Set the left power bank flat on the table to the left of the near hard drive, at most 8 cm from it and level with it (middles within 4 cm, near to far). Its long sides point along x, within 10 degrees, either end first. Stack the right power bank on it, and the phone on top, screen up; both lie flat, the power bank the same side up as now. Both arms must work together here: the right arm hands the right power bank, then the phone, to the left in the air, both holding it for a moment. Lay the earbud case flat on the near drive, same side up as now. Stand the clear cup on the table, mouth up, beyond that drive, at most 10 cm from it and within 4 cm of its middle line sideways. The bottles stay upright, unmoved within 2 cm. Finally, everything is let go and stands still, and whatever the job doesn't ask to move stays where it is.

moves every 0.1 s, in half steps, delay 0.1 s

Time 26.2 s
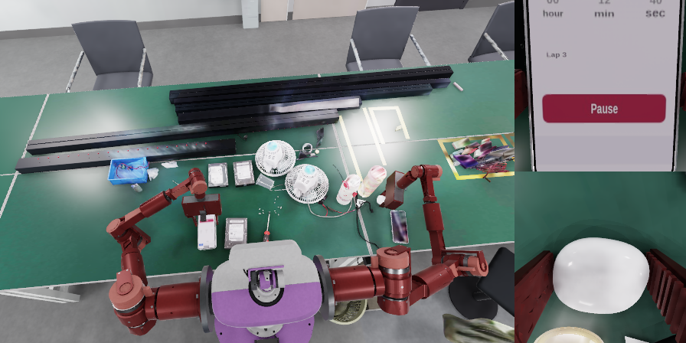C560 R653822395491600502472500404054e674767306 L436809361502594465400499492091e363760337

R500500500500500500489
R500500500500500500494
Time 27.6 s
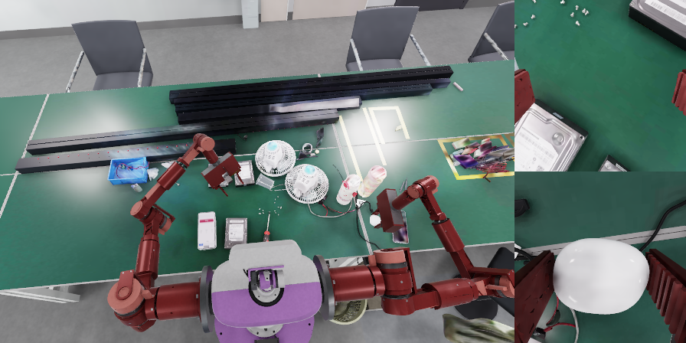C560 R627801359489599499499499400053e684753290 L470797401545583467424516437084e388751352

R373496488500476502500 L581532586500462480489
R368498492498476502500 L581536584502464480489
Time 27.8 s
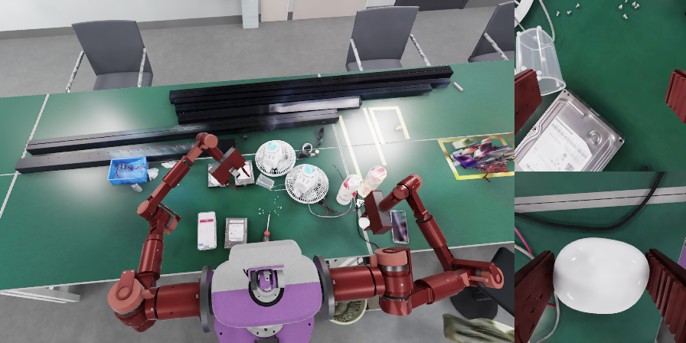C560 R613800357489599497507498400053e677764301 L480800411555579475436521426076e394752353

R372498494498476500500 L563530562501472486491
R370496494500476502500e417538619 L544522544501480490494
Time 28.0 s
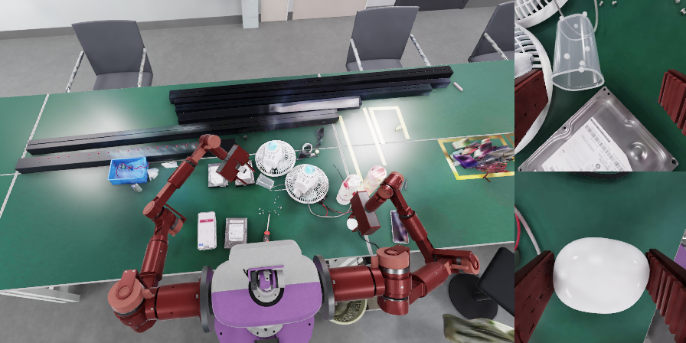C560 R600800356489599495516497401053e668772313 L488803420563575483447526419068e398754353

R368498494500478502500e417520613 L522510522501490494500
R372500494500478500500 L506502503
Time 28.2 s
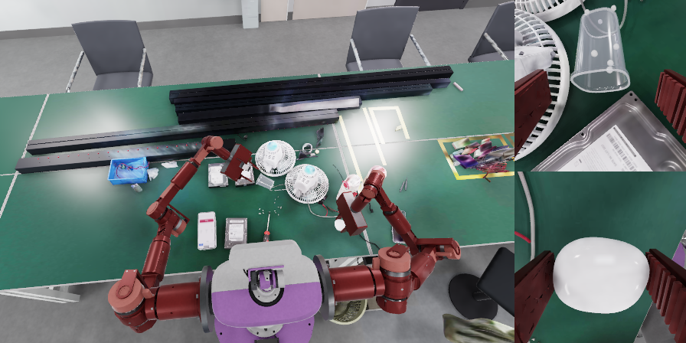C560 R586800355489599494524496403053e658776325 L492805424567573487453528416065e400755353

R370500494500476500500
R370502494500476500500e393502595
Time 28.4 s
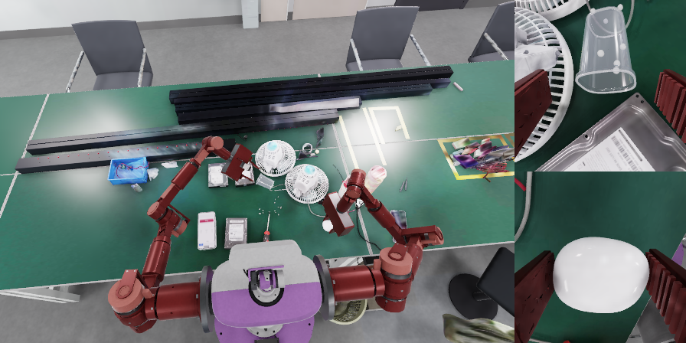C560 R572800354490599493532496405053e648778336 L492806424567573488454528416065e401756353

R370504494500478500500e396490587
R372506496500478500500
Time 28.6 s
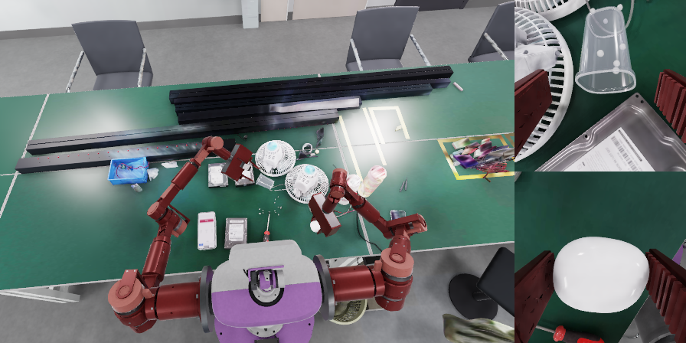C560 R559800354491599492539496408053e636779346 L492806424567573488454528416065e401756353

R370506496500478500500
R372506496502480500500
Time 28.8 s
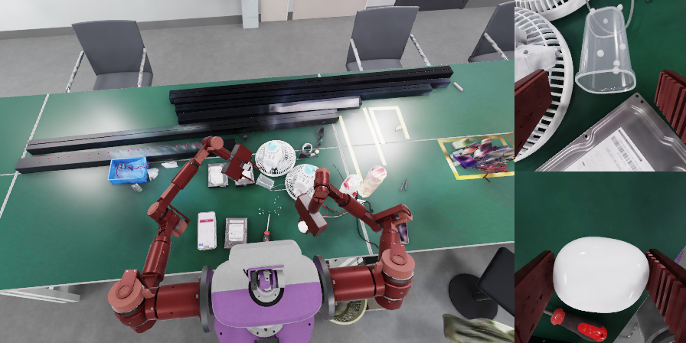C560 R545801354492599491546496411053e624778353 L492806424567573488454528416065e401756353

R372506498502480500500
R372506496502480500500
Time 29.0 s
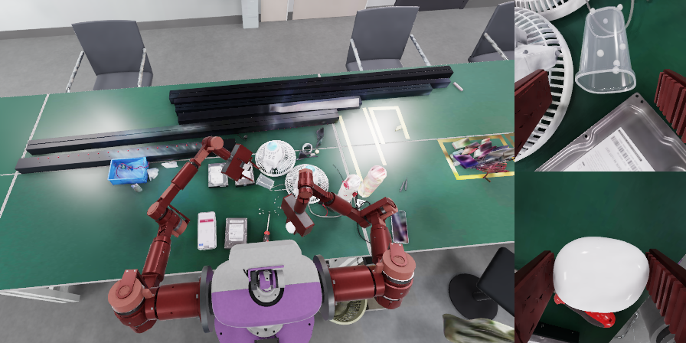C560 R532802354493599491553497415053e611777358 L492806424567573488454528416065e401756353

R374508498502480500500
R372508496502480500500
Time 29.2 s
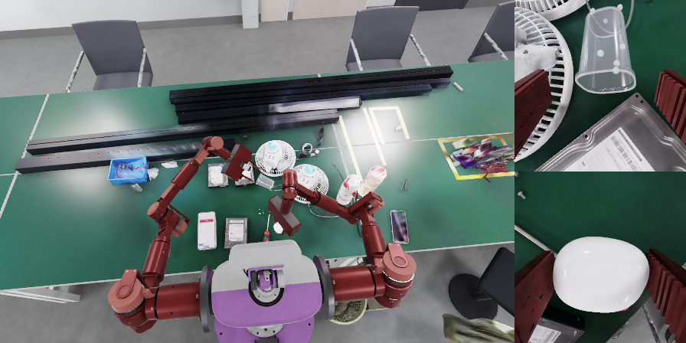C560 R518803353493599492559497419053e599775361 L492806424567573488454528416065e401756353

R372506496502480500500e378494493
R374508498504480500500e377498479
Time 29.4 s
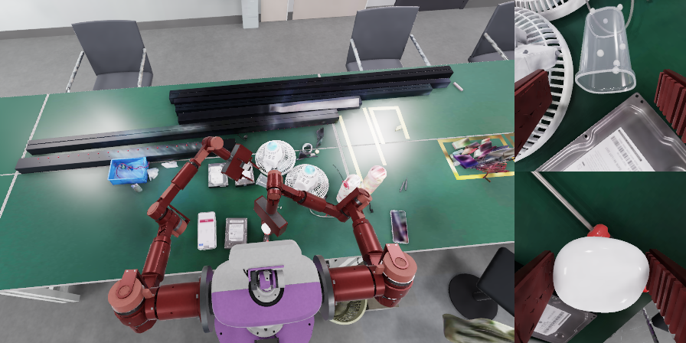C560 R504804354494600492565498424053e587773362 L492806424567573488454528416065e401756353

R374508495502482502500
R376508497502482500500
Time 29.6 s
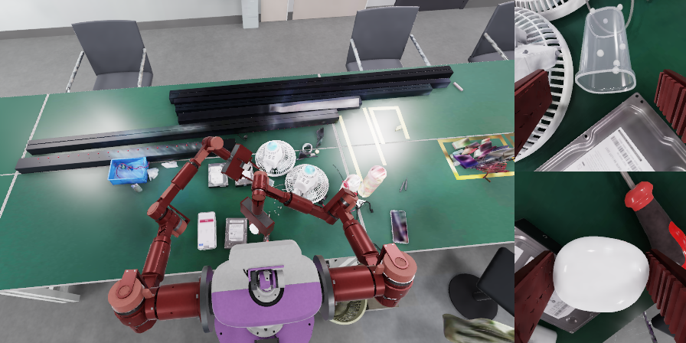C560 R491805354494600493570499429053e574772360 L492806424567573488454528416065e401756353

R404506497502484500500e408490470
R430502498502488500500e429504461
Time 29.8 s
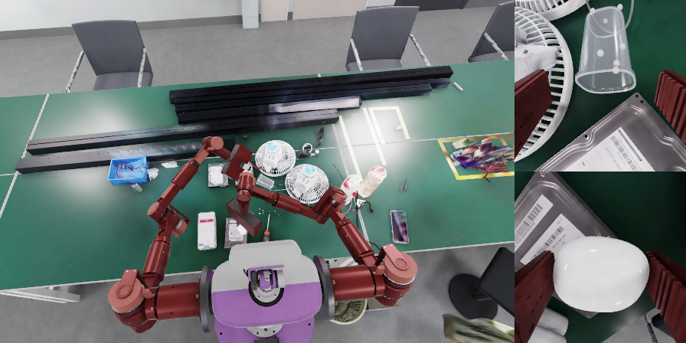C560 R478806354494600493575500434053e564770359 L492806424567573488454528416065e401756353

R462502495
R490500497
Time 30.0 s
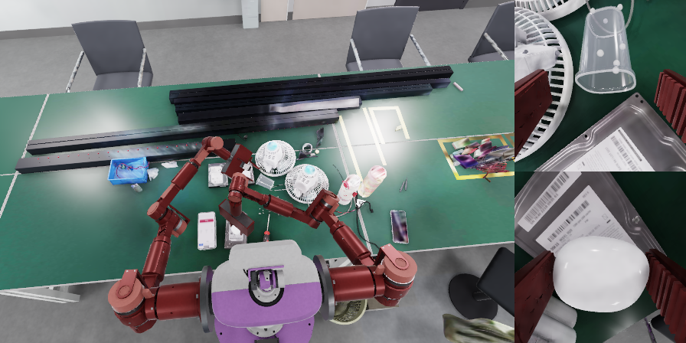C560 R472806353495600493577500437053e557770355 L492806424567573488454528416065e401756353

hold
hold
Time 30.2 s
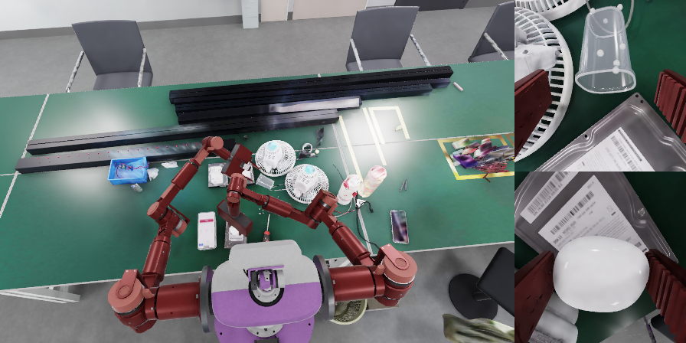C560 R471806353495600493578500437053e556770355 L492806424567573488454528416065e401756353

R500514502499500494500 L515512493
R498530504499500488500 L527528486
R496534504501502490500e478514474 L535540485
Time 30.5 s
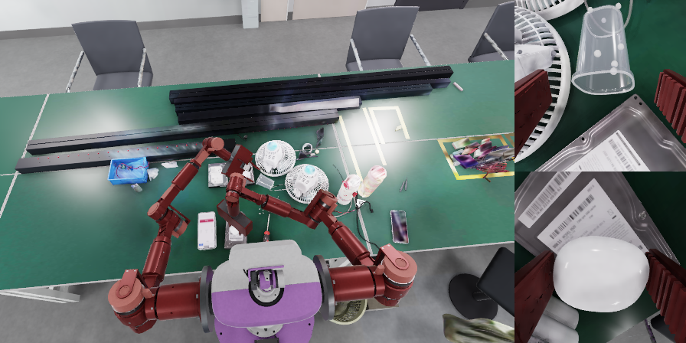C560 R471808354498600493577497437053e555770354 L493807423567573488454528415065e402757352

R498532502501500494500e485524470 L543544486500502500500
R500524498 L541540488
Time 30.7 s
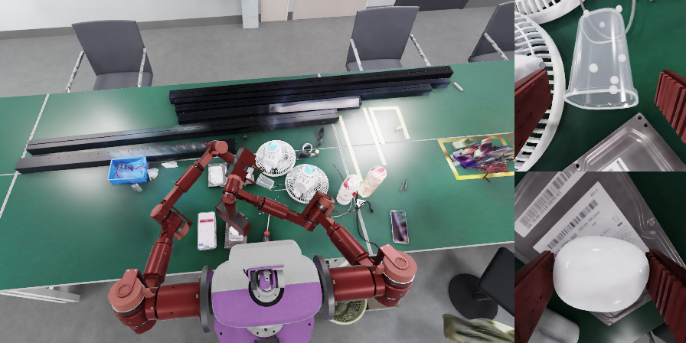C560 R471812354501600494577495436053e553771352 L498811421567573487454528416064e404758352

R500516498 L533536491
R500510498500500500519 L527526492
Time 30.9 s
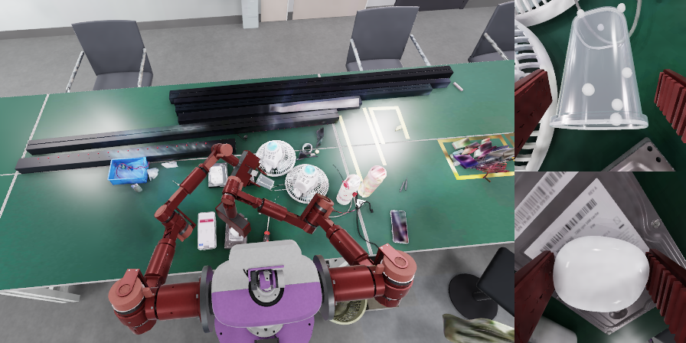C560 R471814354502600493577494437053e552772350 L502815420567573487454528416064e407760351

R500504500500500500519e495512486 L518520496
R500500500500500500506e493512483 L508510499500500500494
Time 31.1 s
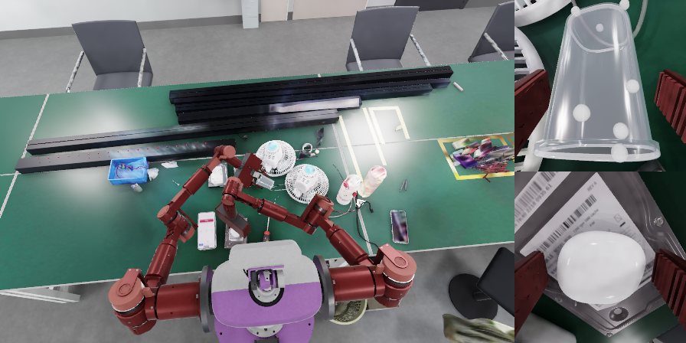C560 R471815354502600493577494437068e552773350 L505818420567573487454528416064e409760351

L502502498500500500494
R498476502 L500500500500500500489
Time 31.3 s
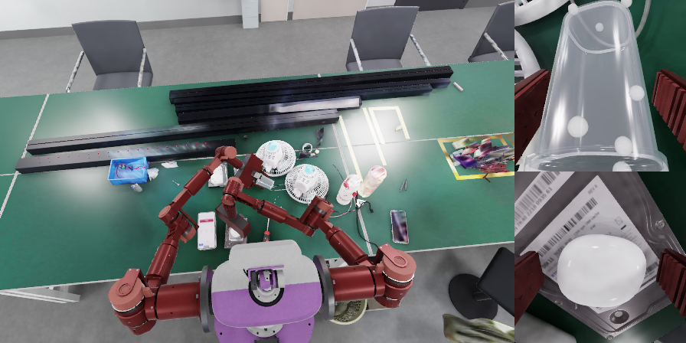C560 R471815354502600493577494436071e552774348 L505819419567573487454528416060e410761351

R498450504 L500500500500500500489
R498442504 L502500500500500500489
